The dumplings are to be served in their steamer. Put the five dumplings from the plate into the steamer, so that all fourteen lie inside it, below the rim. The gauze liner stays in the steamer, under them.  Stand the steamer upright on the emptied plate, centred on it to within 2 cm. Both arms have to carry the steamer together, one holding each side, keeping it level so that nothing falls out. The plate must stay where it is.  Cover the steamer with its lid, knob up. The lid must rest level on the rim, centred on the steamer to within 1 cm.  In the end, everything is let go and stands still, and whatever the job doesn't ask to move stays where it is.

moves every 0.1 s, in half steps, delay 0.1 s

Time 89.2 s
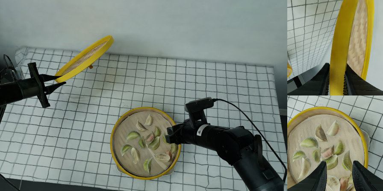C568 R521646282454584530587536533033 L435638321568551553473450582013

R451476534506484526500 L561472489472476460490
R453474536508486525500 L559472487470478460490
R457472538508486525500 L557472485470478460490
R459470540510488525500 L555472485468480461490
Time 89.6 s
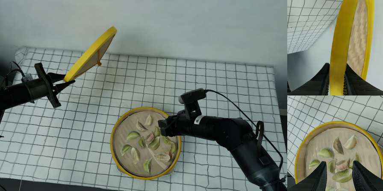C568 R514641288441575530579546541033 L445632319572544554455471584013

R461470541512488525500 L555474483468480461490
R463468541512490525500 L555474481468482461490
R468466543514490525500 L552476479466482461490
R470466545516492525500 L550476480466484461490
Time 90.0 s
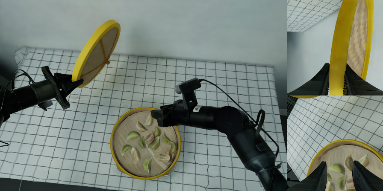C568 R508635295430563532569553549033 L454627315576537554444496582013

R474464546518494525500 L548476478466484461490
R478464548518494525500 L546476476466484461490
R482462552520496524500 L544478476465486461490
R487460553520498524500 L544478474465486461490
